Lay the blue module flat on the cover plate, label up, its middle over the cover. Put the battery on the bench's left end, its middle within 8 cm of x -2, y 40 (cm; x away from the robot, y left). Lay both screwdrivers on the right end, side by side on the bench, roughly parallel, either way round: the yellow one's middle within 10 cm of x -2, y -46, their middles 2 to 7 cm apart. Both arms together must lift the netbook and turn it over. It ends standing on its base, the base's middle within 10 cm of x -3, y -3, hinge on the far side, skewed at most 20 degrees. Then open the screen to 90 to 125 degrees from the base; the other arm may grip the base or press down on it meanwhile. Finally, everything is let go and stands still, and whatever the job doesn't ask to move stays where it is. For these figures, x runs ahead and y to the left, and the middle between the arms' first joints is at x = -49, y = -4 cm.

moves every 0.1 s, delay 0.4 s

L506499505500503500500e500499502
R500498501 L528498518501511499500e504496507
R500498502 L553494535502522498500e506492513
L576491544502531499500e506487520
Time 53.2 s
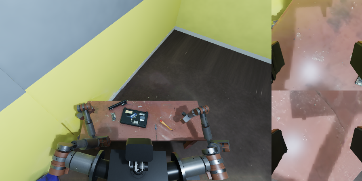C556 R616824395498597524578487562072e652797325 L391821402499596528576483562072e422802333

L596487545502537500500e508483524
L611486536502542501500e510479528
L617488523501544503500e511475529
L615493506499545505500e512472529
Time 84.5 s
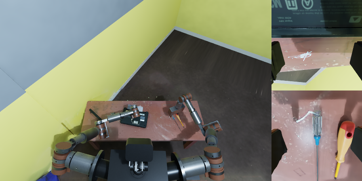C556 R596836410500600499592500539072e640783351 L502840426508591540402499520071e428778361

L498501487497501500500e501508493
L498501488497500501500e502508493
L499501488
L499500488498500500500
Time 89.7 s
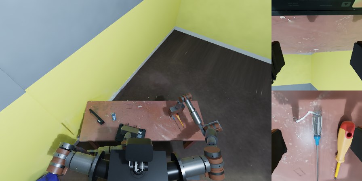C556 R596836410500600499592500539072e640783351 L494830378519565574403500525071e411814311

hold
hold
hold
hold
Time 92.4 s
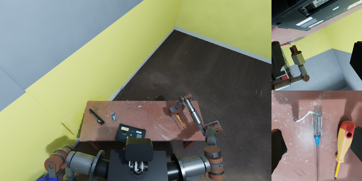C556 R596836410500600499592500539072e640783351 L496823331534530589419461544071e400800237

hold
L500504500502501504500e501501502
L499513500507502515500e501505508
L497524500514504529500e502510515
L496529501520506538500e502513521
L494530502522506541500e503514524
L493527503522505540500e503514525
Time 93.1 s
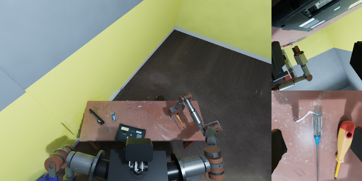C556 R596836410500600499592500539072e640783351 L496826330532529590425450543071e400801238

L493522502521504536500e503512524
L495516502517503528500e503509519
L497509501510502517500e502505512
L499503501503501506500e500502505
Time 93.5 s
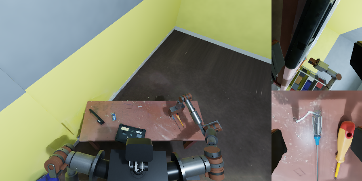C556 R596836410500600499592500539072e640783351 L493839330526515595473406522071e401806246

hold
hold
hold
hold
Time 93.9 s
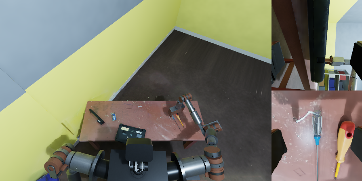C556 R596836410500600499592500539072e640783351 L491843331526506596501400506071e402809252

R500501501503498497500e500500500
R500504503509493492500e502501497
R498505505515486486500e504502495
R491502504521479483500e506502494
R479496501525473484500e509503491
R467490494526470487500e509503491
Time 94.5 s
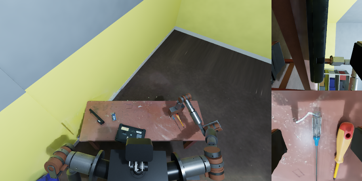C556 R596836412505600506590493543072e641783350 L491843331526506596501400506071e402809252

R458485485525470491500e509502492
R457483478521473495500e509501493
R463485476515478498500e507500495
R477490483508487500500e504500497
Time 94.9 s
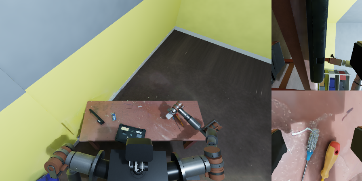C556 R587834413518587546563453562072e643784347 L491843331526506596501400506071e402809252

R491497492502495500500e501500499
hold
hold
hold
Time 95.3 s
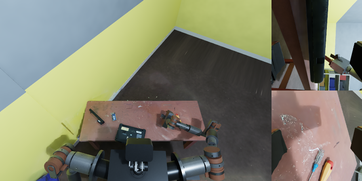C556 R572827404502572569539435566072e646784345 L491843331526506596501400506071e402809252

hold
R498499502502499500500e501500500
R493498505506495500500e502499499
R485496506510490500500e505498499
R476494505514486499500e505497500
R468492501517481498500e506495500
R460491492518475498500e509494499
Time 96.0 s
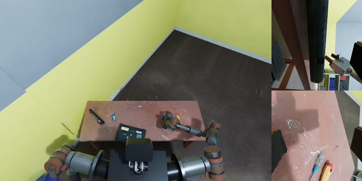C556 R570827405499568573536432564072e647784344 L491843331526506596501400506071e402809252

R454492479518471498500e511493499
R453495464518469498500e511492500
R454498449517466497500e511492500
R458503437514466496500e511492500
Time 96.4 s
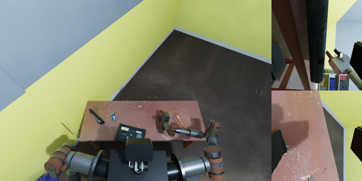C556 R555823405476548584517417553072e650782344 L491843331526506596501400506071e402809252

R467508431512467496500e509493500
R476510430509470496500e509492500
R486511436507475496500e507494501
R492509450505481497500e505495501
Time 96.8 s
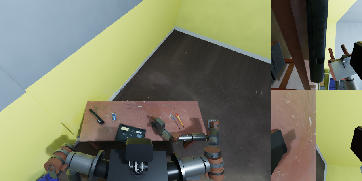C556 R534821384436529571491405531072e654779344 L491843331526506596501400506071e402809252

R497507471502489498500e503497500
R500503490501496500500e501499500
hold
hold
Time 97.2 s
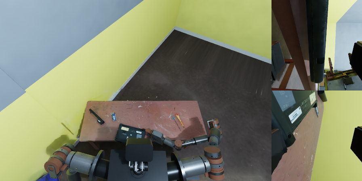C556 R525825357414526544477404513072e657777344 L491843331526506596501400506071e402809252

hold
hold
L501500505
L502500510501499500500
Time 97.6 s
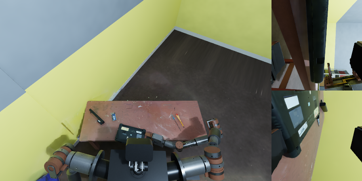C556 R525826354413526541477403511072e658776344 L491843331526506596501400506071e402809253

L503500512
L503499512500499500500
L503500512500499500495e507500501
Re497496506 L503501512500500500495
Re496496507 L502500512500500500493
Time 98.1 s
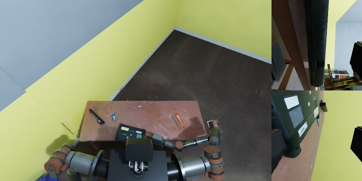C556 R525826354413526541477403511072e658776344 L492843334526505597501400504071e403810254

L502500512500500500494
L503501512500500500494
L503501512500499500495
L502500507500499500460
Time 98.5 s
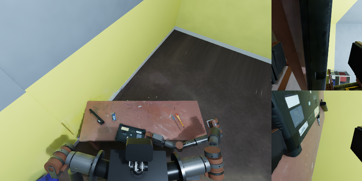C556 R525826354413526541477403512072e657776345 L493843339525505597501400505064e406810256

L500499501500500500460
L500500500500500500462
L500500500500500500472
L500500500500500500472
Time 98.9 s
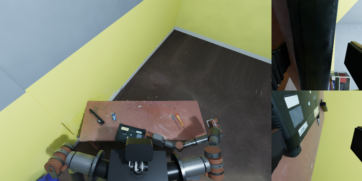C556 R525826354413526541477403511072e657775345 L494843344524505597501400504037e407811258

L500500500500500500472
L500495500499500497490
L500490500497500494490
L499488500497500493490
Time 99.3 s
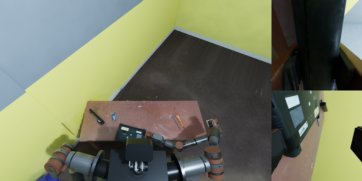C556 R525826354413526541477403511072e657775346 L494844344524505597502400505028e407811258

Re497497505 L499487500497500492490
Re496496506 L499488501497500492490
L499488501497500493490
R496500503 L499488500497500493490
R492500505 L498488500497499492490
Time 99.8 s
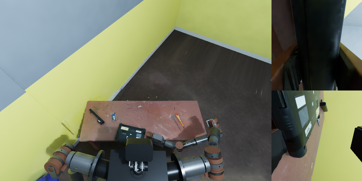C556 R525826354413526541477403512072e657775346 L494840344525508597494401509028e405810256

R490500506 L498489501497499493490
R489502506 L498489501497500493490
R489503505 L499494501498500496490
R490503504
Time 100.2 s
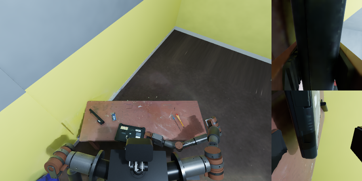C556 R524826355413526541477403511072e655775348 L493835345525510596484402514028e403809253

R490503504500500500495
R490503505500500500495e486498510
R490502505500500500495e486498510
R489502505
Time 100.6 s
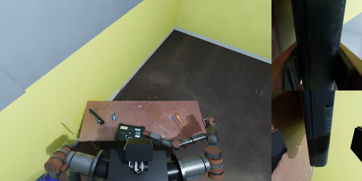C556 R519827358413526541477403511072e650776350 L493832345525511596479404517028e402809252

R494502503500500500492
R499500500501500500495
R500500500501500499492
R500500500500500499495
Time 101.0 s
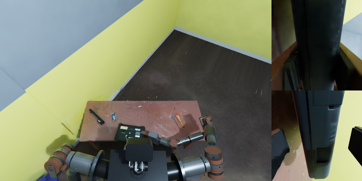C556 R515829360413526541477403512066e646776352 L493832345525511596479404517028e402809252

R500500500500500500492
R500500500500500500495
R500500500500500500492
R500500500500500500495
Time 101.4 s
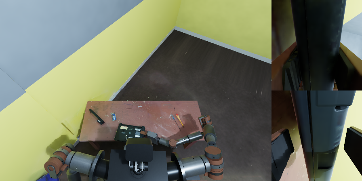C556 R514829360413527541476404511056e645777352 L493832345525511596479404517028e402809252

R500500500500500500492
R500500500500500500495
R500500500500500500492
R500500500500500500495
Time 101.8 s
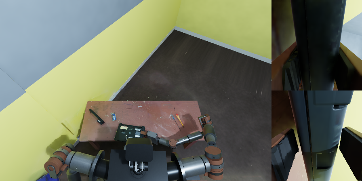C556 R514828360413526541476404511046e645776353 L493832345525511596479404517028e402809252

R500500500500500500492
R500500500500500500495
R500500500500500500492
R500500500500500500495
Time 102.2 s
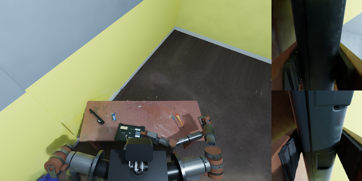C556 R514828360413526541476404511036e645776353 L493832345525511596479404517028e402809252

R500500500500500500495
R500495500500500499495 L500495500500500499490
R500490500499500498506 L500490500500500498490
R499487501 L500489500500500498490
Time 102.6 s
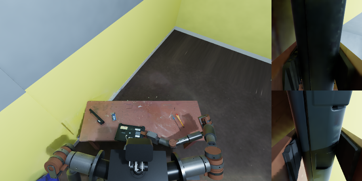C556 R514828360413526541476403511033e645776353 L493832345525511596479404517028e402809251

R499487501500500498500 L500489500500500499490e502495490
R499488501500500497500 L500489500500500499490e502495489
R499486502500499497500 L499489501
R499487503500500497500 L499490502500500499490
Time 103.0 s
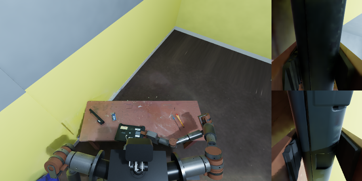C556 R514825360413528541474404512032e644773356 L493829345526511596474405518028e402808250

R498487504500500496500 L500490503500500498490
R498488504499500496500e489476517 L500491504500501498490
R499487506500500496500 L500491504500501499490
R499492503 L500494502e502498496
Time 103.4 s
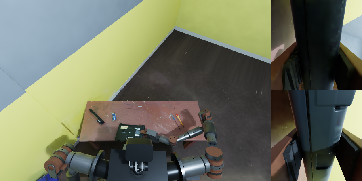C556 R514820361415533541470406513032e642766361 L493825345526511596469407519028e402807248

R499497501 L500498501
hold
hold
R500495504500500498500 L500495503500500501490
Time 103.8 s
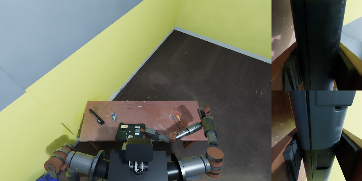C556 R514816362417538540465407515032e638759366 L493822347527511596464409521028e402806247

R500490506499500496500 L500492505500500498490
R499491505500500497500 L500493504
R499491506500500497500 L501493505500501499490
R499489507499500496500 L501492507499501498490
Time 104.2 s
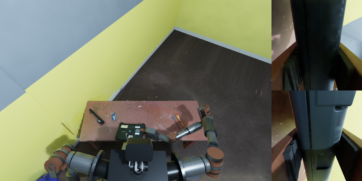C556 R514815363417539540464408515032e638757367 L493821347527512595464409521028e403806247

R499491506500500497500 L500493505500500499490
R500491506500500497500 L500493505500500499490
R500489507499500495500e489470509 L501492507500500497490
R499491506500500497500e490475508 L501494506
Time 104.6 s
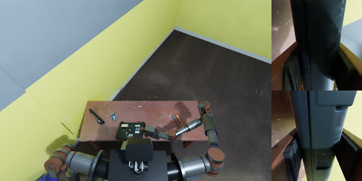C556 R514811365420545540459411517032e635749371 L493818349529511595458412523028e403806247

R499491507500500497500 L501494506500501499490
R500490509498501496500 L501493507499501497490
R499491507499500497500 L500494506
R500492506499500497500 L501494506500500499490
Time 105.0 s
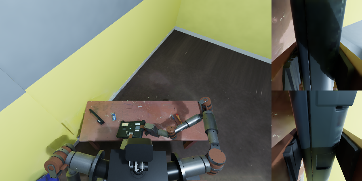C556 R514808368422549540454413517032e631738374 L494815352529510595454414523028e404807248

R500490508499500496500 L501493508499500498490
R499491507500500497500 L500494506500500499490
R499491507500501497500 L501494506500501498490
R500491508499501495500 L502493508499501497490
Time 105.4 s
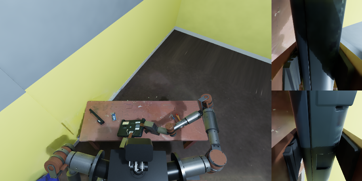C556 R514805370425554539449416519032e628729376 L494813354530511595449418526028e404807248

R500493507499500496500 L500494506
R499491507499500497500 L500494506500500498490e500504508
R500490508499500495500 L502493508500500497490e500505511
R500492507500500497500 L502494506
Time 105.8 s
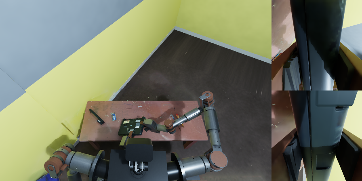C556 R514801373430560538444420521032e626719377 L495810357531511594444422528028e406807250

R499491508500500497500 L501494506500501498490
R500491509498501495500e486466494 L502493508499501497490
R499491507500501496500 L501494506500500498490
R499491507500500496500 L501494506500500498490e500504509
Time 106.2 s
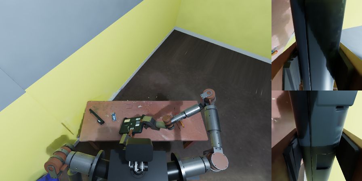C556 R514798376433564537439424521032e622708376 L496808360531510594440425528028e406808252

R499490508498500495500 L502493508499500496490e500505511
R500492508499501496500 L501493506
R500492508499501496500 L501493506500501498490
R500490508498500494500 L502493507499501496490
